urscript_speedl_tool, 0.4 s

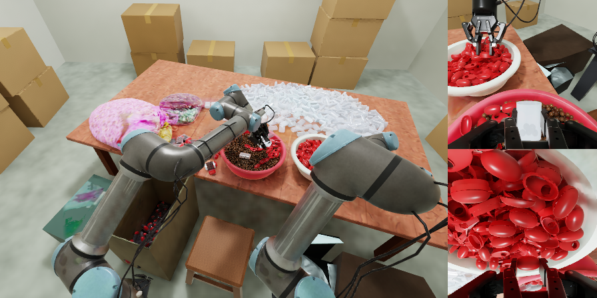R 465 817 738, -56 71 43, -61 0 -79, 36. L 209 782 770, 56 71 -44, -61 0 -79, 35. Camera 952, 0 73 69, 100 0 0

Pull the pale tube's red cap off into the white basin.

speedl(in_tool([0.001, 0.001, 0.003, 0.01, -0.03, -0.01]), a=5) # right
rq_move(96) # right
speedl(in_tool([-0.019, 0.000, 0.019, 0.01, 0.00, 0.33]), a=5) # left
rq_move(208) # left
